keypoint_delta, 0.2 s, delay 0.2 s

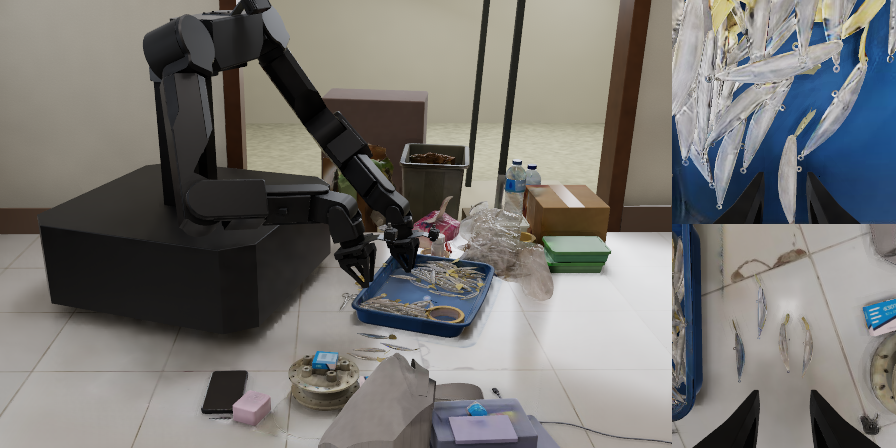R 69 699 1547, 34 94 -11, -34 1 -94, 30. L 205 838 1946, 22 97 -9, -37 0 -93, 25. Camera 876, 0 34 94, 100 0 0

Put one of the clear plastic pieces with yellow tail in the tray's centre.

R500500500502500504499500496 L490516502501500505498501496
